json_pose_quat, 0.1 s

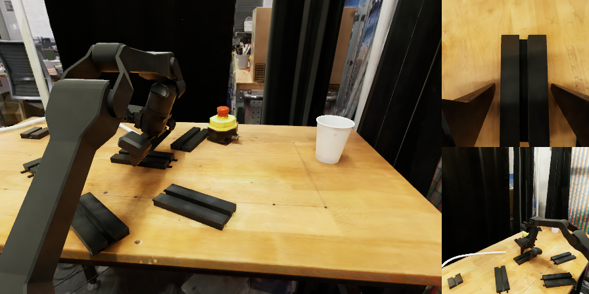R 475 111 17, 0 40 -91, 100 -1 -1, 79. Camera -53 -216 325, 88 20 -43, 22 -97 1
{"arm": {"position": [0.475, 0.111, 0.017], "rotation": [0.148, -0.696, -0.688, -0.144], "gripper": 0.079}}

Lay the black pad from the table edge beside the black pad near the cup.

{"arm": {"position": [0.474, 0.111, 0.025], "rotation": [0.148, -0.697, -0.687, -0.143]}}
